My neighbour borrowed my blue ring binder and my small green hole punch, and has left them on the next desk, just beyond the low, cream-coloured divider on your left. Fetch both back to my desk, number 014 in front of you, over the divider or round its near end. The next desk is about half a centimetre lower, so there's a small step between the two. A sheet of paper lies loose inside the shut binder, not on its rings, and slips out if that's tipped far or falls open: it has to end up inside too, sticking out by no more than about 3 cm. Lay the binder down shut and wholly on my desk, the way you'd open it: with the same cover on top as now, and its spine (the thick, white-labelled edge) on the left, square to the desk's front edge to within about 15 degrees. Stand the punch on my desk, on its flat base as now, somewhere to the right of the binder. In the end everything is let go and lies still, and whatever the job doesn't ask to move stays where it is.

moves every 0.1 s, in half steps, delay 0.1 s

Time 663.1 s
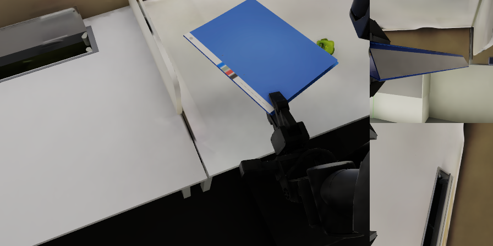C565 R682676453453557567580496560107e717618335 L547651334480503598500400504036e562565266

L514610561505510497490
L521614559503514497490e506630521
L526614558505518497490e504628533
L521610555504526499490
L519606552502536501490
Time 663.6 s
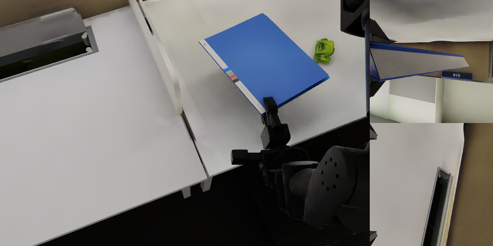C565 R682676453453557567580496560107e717618335 L553680346494502600499400502036e561595270

L508588542495526503490
L502572532491514503490
L505552518487506502490
L503536511485502502490
L503526505483500501490
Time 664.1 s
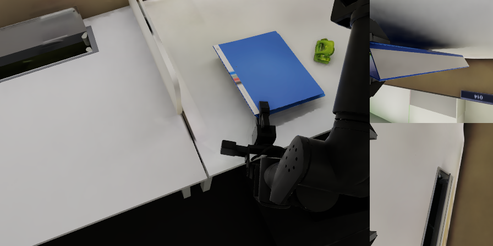C565 R682676453453557567580496560107e717618335 L554699353510510599501401510036e556610278

L503522503481500500490
L503522497481500500490
L504522495483500501490
L504520493487500500490
L504514493492500500463
